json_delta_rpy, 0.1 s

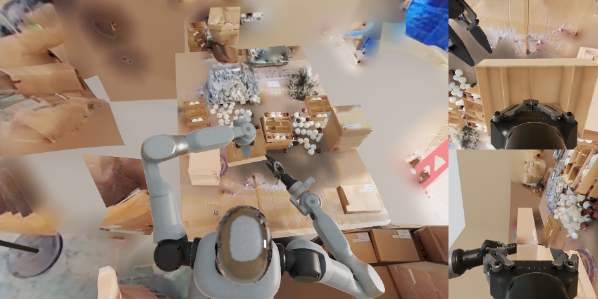R 485 -140 337, 77 63 -11, 3 -21 -98, 87. L 558 -37 328, 34 -13 -93, -18 96 -20, 2. Camera -108 40 1422, 51 3 -86, 7 -100 0

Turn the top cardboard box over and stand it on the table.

{"right": {"grip": 0.87}, "left": {"position": {"x": 6.9, "y": 6.9, "z": 1.3}, "rotation": {"roll": 0.7, "pitch": -2.4, "yaw": -1.7}, "grip": 0.00}}
